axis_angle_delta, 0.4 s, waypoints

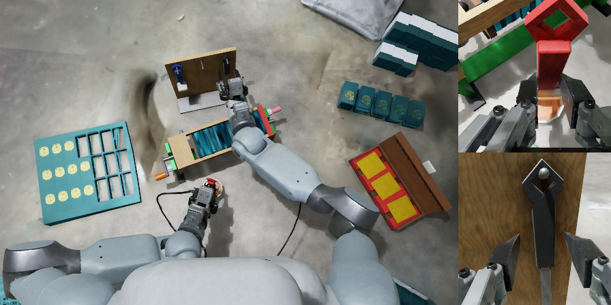R 669 -20 225, 94 19 -27, 20 -98 -1, 45. L 293 41 146, 67 -23 -71, -32 -95 0, 20. Camera 126 -12 1329, 23 -1 -97, -3 -100 0

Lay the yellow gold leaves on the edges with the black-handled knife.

right position: 0.3 -0.2 -0.2; rotation: -0.67 0.67 -0.31 0.2; gripper: 0.0
left position: 0.2 0.0 0.7; rotation: -0.20 -0.94 0.27 0.4; gripper: 0.0
